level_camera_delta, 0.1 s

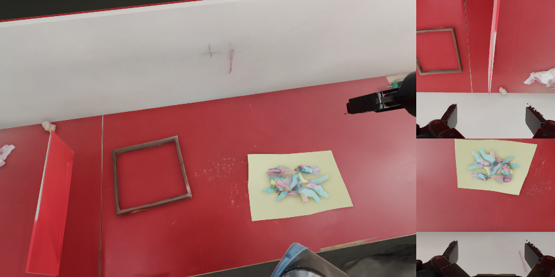R 318 448 321, -11 88 45, -98 -3 -19, 88. L -419 442 189, -6 88 48, -99 2 -15, 88. Camera 859, 0 88 48, 100 0 0

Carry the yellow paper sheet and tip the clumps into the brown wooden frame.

R507510505498500500500
